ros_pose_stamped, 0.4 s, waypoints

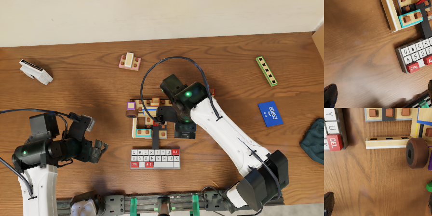R 268 -84 174, 4 -2 -100, 99 -9 4, 91. L 202 227 199, 31 -34 -89, -36 -91 23, 92. Camera 48 -5 911, 35 0 -94, -4 -100 -1
right_pose: {position: {x: 0.2683, y: -0.0838, z: 0.1743}, orientation: {x: 0.740, y: 0.673, z: 0.008, w: 0.019}}
right_gripper: {position: 0.0915}
left_pose: {position: {x: 0.2022, y: 0.2270, z: 0.1987}, orientation: {x: 0.959, y: -0.157, z: 0.184, w: 0.149}}
left_gripper: {position: 0.0923}

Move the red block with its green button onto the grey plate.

right_pose: {position: {x: 0.3049, y: -0.1234, z: 0.1898}, orientation: {x: 0.731, y: 0.681, z: 0.017, w: 0.020}}
right_gripper: {position: 0.0923}
left_pose: {position: {x: 0.2049, y: 0.2347, z: 0.2038}, orientation: {x: 0.959, y: -0.150, z: 0.183, w: 0.154}}
left_gripper: {position: 0.0924}
